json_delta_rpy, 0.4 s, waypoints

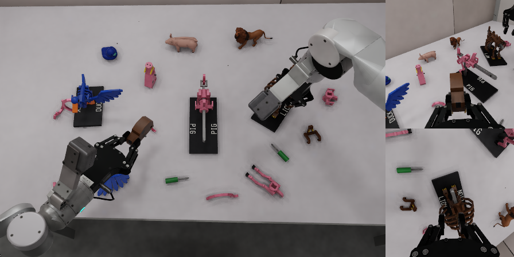R 541 -221 149, 15 8 -99, 76 63 17, 23. L 440 125 161, 78 -58 -26, -60 -80 0, 21. Camera 156 -5 848, 41 0 -91, -3 -100 -1

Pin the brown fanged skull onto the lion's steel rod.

{"right": {"position": {"x": -35.7, "y": -13.3, "z": 20.1}, "rotation": {"roll": 19.9, "pitch": 3.4, "yaw": -18.9}, "grip": 0.30}, "left": {"position": {"x": 0.1, "y": 0.0, "z": 0.2}, "grip": 0.00}}
